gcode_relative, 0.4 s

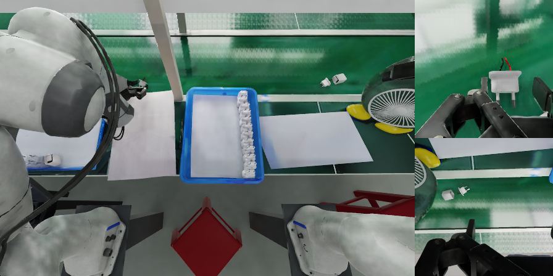R 347 -446 398, 48 0 -88, 2 100 2, 87. L 620 312 15, 75 -39 -53, -47 -88 -2, 56. Camera 84 1 725, 34 -1 -94, -1 -100 0

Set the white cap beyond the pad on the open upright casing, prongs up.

T2 G91 G1 X0.1 Y-0.1 Z0.3 A0.0 B0.0 C0.0 S56.0
